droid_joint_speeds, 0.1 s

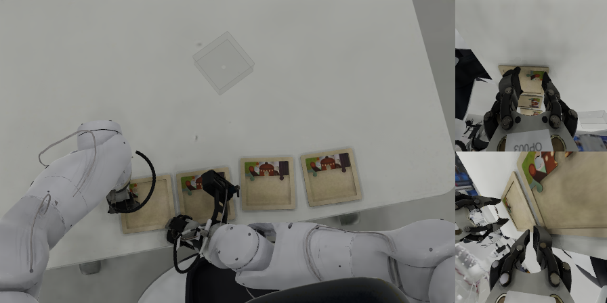R joints -55 -82 -7 -64 57 11 -20, 341 137 16, 43 57 -70, -42 -56 -71, 6. L joints 25 -68 26 -53 -138 43 32, 416 217 24, -10 0 -99, 99 -4 -10, 40. Camera 131 59 1392, 24 -4 -97, -18 -98 0

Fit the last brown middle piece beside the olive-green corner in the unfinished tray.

[0.01, 0.01, 0.00, -0.03, 0.00, 0.02, -0.02, 0.94, -0.14, -0.07, 0.26, 0.03, -0.14, -0.02, -0.10, 0.63]
